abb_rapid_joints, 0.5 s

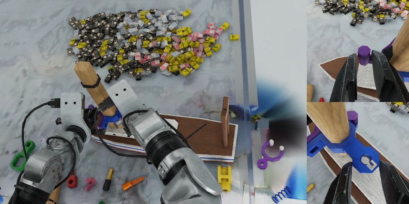R joints -49 -4 36 33 28 38 2, 366 42 103, 54 46 -70, 65 -76 0, 30. L joints -17 12 -10 2 -16 32 19, 374 146 114, 87 8 -48, 6 -100 -6, 15. Camera 0 -198 717, 53 25 -81, 14 -97 -21
T_ROB_R: MoveAbsJ [-48.7,-3.9,36.4,33.5,27.6,38.5,1.9], vmax, fine, tool0;
T_ROB_R: g_MoveTo 30.0;
T_ROB_L: MoveAbsJ [-16.7,11.6,-10.0,2.1,-15.5,32.4,19.3], vmax, fine, tool0;
T_ROB_L: g_MoveTo 15.1;

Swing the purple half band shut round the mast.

T_ROB_R: g_MoveTo 0.0;
T_ROB_L: MoveAbsJ [-16.0,11.6,-10.3,1.1,-15.6,32.7,19.6], vmax, fine, tool0;
T_ROB_L: g_MoveTo 23.4;
